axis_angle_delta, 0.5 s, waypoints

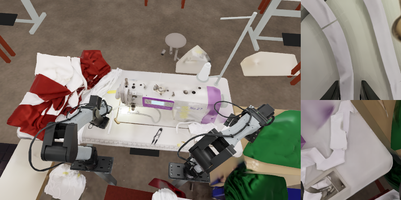R 195 -470 150, 27 -18 -95, -57 -82 -1, 98. L 224 243 14, 22 -5 -97, -31 -95 -2, 22. Camera -190 -45 964, 54 3 -84, 8 -100 2

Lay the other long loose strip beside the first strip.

right position: 0.0 0.0 0.0; gripper: 9.8
left position: -0.4 -0.2 0.4; rotation: -0.92 0.40 0.04 1.0; gripper: 2.3
